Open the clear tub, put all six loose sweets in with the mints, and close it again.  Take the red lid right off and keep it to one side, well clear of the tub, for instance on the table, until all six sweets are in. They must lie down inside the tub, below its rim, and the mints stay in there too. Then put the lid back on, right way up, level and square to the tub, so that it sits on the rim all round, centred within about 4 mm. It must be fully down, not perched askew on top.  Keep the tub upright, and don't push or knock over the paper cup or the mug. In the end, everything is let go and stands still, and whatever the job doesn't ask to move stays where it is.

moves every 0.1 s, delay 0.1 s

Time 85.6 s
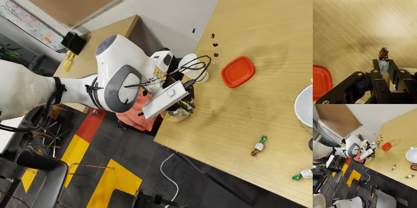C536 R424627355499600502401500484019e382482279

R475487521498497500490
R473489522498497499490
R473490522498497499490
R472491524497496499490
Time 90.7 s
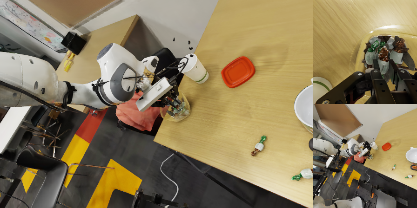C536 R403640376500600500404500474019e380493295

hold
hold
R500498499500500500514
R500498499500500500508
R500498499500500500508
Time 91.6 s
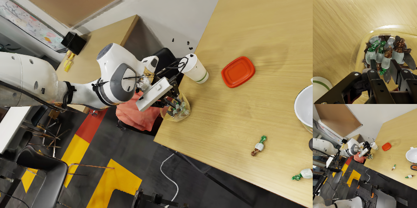C536 R403639377500600500404500474027e380493295

R497457492
R505460480499506501500
R513465470498511502500
R518472463498514502500
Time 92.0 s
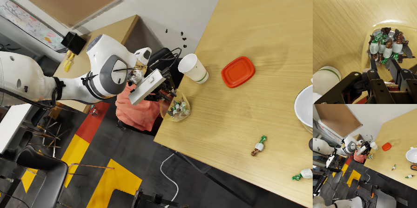C536 R405629377502600501403502476027e378488290

R524482457499516503523
R526490454499517503523
R526496453499518503520
R516498464500513503512
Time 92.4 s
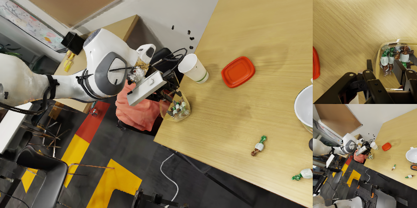C536 R414624368502600500400502490042e379484284

R516500466501513503500
R517502467501514503500
R523503463501516502500
R517502471501512502500
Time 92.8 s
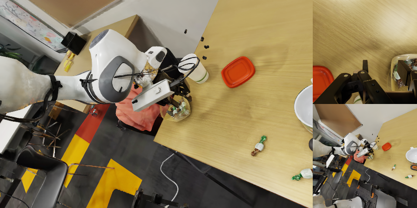C536 R422626359501600499400501504050e380483281

R518502470502513502500
R519503469502514502500
R523505465502516502500
R516503471502513502500
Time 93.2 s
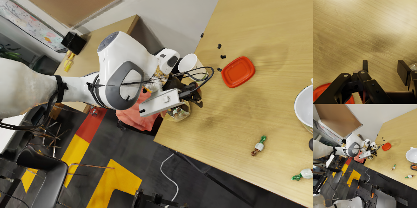C536 R430628351501600499401502517050e382483280

R517504470502513502500
R518505470502514502500
R523506466501516502500
R517505473501513502500
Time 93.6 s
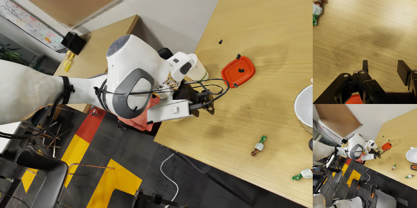C536 R437630343501600499404501529050e384483278

R519507473501513501500
R520509473502514501500
R524512469502516501500
R517511475502513502500
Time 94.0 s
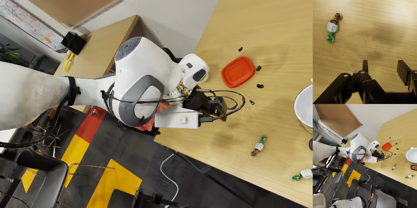C536 R445631335501600499409502541050e387483277

R520513474501513502500
R521515473501514502500
R523516472502515501500
R520514478502513501500
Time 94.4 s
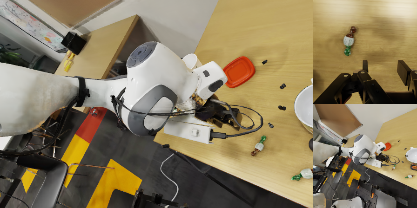C536 R452634326501600499415502553050e390484276

R517515481501512501500
R513515485501510502500
R512515489501509502500
R512514491502508501500
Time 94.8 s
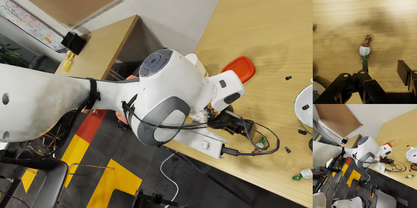C536 R457637320501600499421502562050e393486276

R511512493502507501500
R509511494501506501500
R508510495501506501500
R508509496501506501500
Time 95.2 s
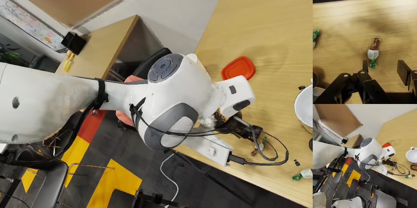C536 R460639317501600499425502566050e395487277

R507509496502506501500
R507509495502505502500
R505508497501504502500
R503506499501502502500
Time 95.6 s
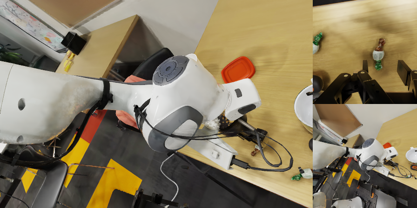C536 R462641315501600499428502569050e396488277

R501505501
R500504501
R500504501
R500504501
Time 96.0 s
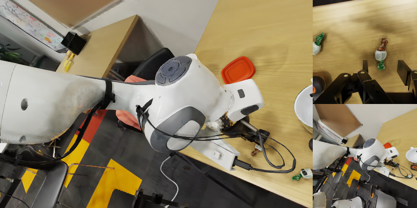C536 R463641315501600499428502570050e397489278

R499504501
R499503501
hold
hold
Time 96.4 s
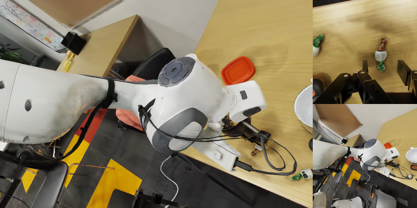C536 R463642315500600499430501571050e398489278

hold
hold
hold
hold
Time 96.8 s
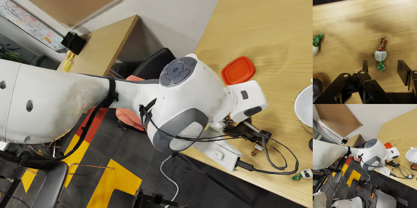C536 R463643315500600500429500570050e398490278

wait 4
R499506499500501500500
R499512499500502500500
R499516499500503499500
R500519499
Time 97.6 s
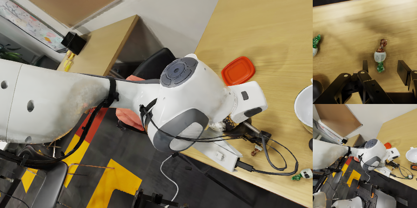C536 R462643315499600500429499571050e399490278

R502516500
R503515501
R503513501
R503513501
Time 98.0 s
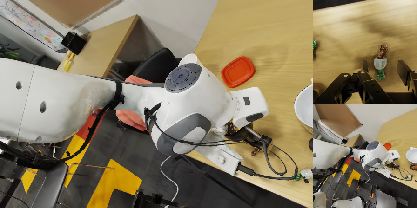C536 R461647314498600499430499571050e400492280

R503513500
R503512500
R504510500
R504507501
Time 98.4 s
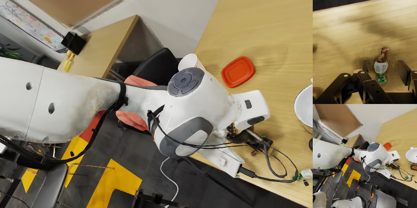C536 R461650314498600499430499572050e401493280

R504505502
R504504502
R504504502
R504504501
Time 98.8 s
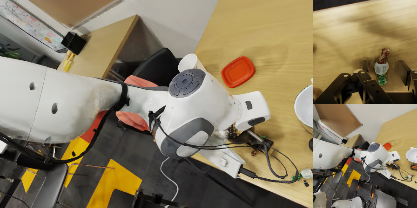C536 R461650314498600499430500572050e402494281

R503504501
R502503500
hold
hold
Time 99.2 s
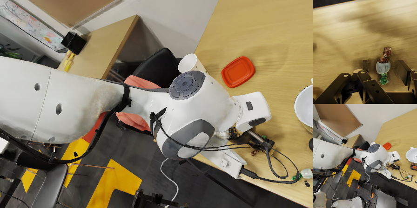C536 R462651314500600500430500572050e402494281

hold
hold
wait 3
R499499500500501501460
R499498500500501501460
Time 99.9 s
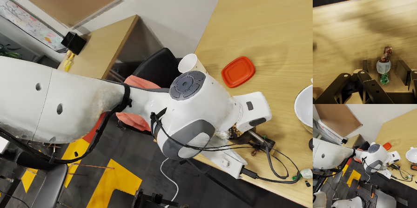C536 R462651314500600500431500572048e402495281

R499498500500500501460
R499498500500500501462
R499498500500500501471
R498498499500500501478
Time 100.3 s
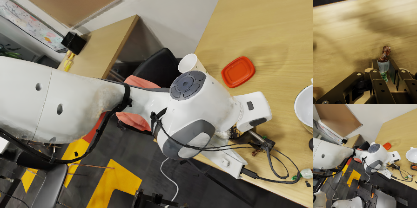C536 R462651314500600500431500572021e402494281

R496484498500500501479
R495469497500500500479
R482459508500494500490
R470453518500487500490
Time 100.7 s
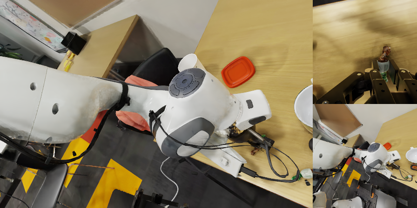C536 R462649315499600501431499572021e401493280

R459459524499483499490
R454467526498482499490
R456476522498483499490
R458481520498484499490
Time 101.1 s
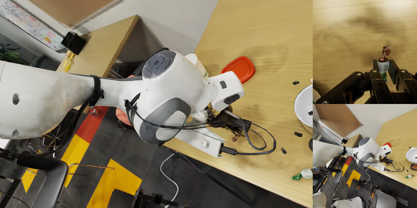C536 R454638325499600501421498562021e393486277

R460483520499484499490
R463483519499485499490
R462483521499485499490
R462483522499484498490
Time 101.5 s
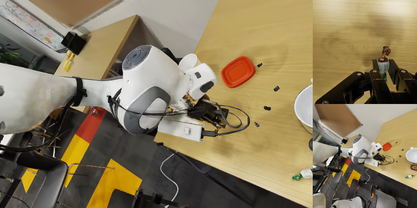C536 R443634334498600501413498550021e388484277

R463484521499484498490
R462484522499484498490
R462485522498484499490
R464485521498484499490
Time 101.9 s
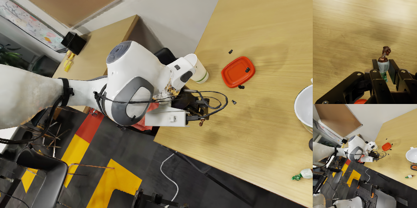C536 R433630343499600501407498537021e384482277

R465485523499484498490
R467485525499483498490
R469487525499483498490
R468487527499483498490
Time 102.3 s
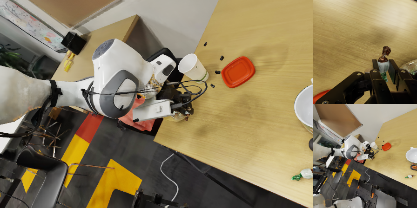C536 R422627351498600501403498523021e380481278

R468488528499483498490
R469489528499483498490
R469491529499483498490
R470493528499483498490
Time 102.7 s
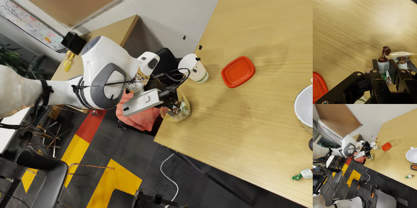C536 R411623360498600501400498508021e377480279

R473496527499484498490
R480499521499488498490
R485506518499489498490
R489511514499490498490
